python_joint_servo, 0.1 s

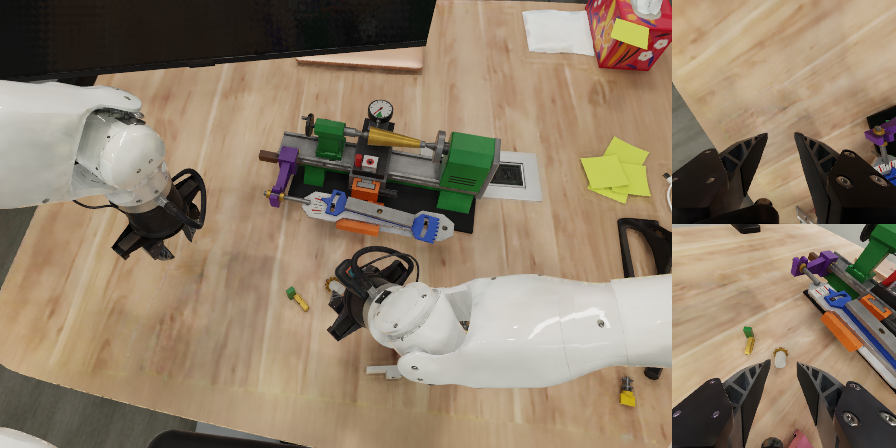R joints -4 -51 -35 -124 91 17 -42, 346 0 77, 46 42 -78, 78 -61 14, 33. L joints -46 -46 73 -109 152 -4 49, 355 264 151, -1 -1 -100, 87 -50 0, 35. Camera 81 -15 802, 47 6 -88, 13 -99 0
right.servo_j([-0.070, -0.884, -0.615, -2.162, 1.585, 0.293, -0.732])
right.gripper.move(0.033)
left.servo_j([-0.810, -0.810, 1.273, -1.906, 2.654, -0.064, 0.860])
left.gripper.move(0.035)

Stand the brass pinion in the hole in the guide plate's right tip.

right.servo_j([-0.082, -0.892, -0.617, -2.146, 1.574, 0.278, -0.724])
left.servo_j([-0.810, -0.810, 1.273, -1.908, 2.654, -0.064, 0.860])
